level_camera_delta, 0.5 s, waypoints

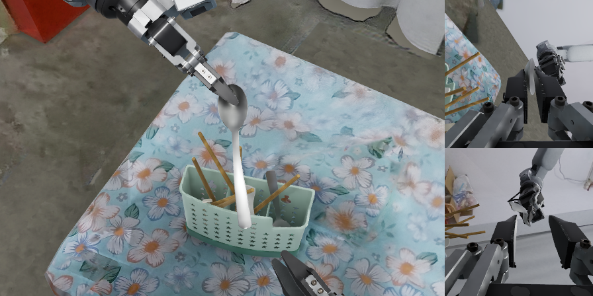R 65 552 225, -62 -24 75, 20 -97 -14, 33. L 10 511 416, 71 32 -62, -10 -83 -55, 11. Camera 868, 0 83 56, 100 0 0

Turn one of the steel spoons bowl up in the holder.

R502504508475507520511 L551478518537522491489
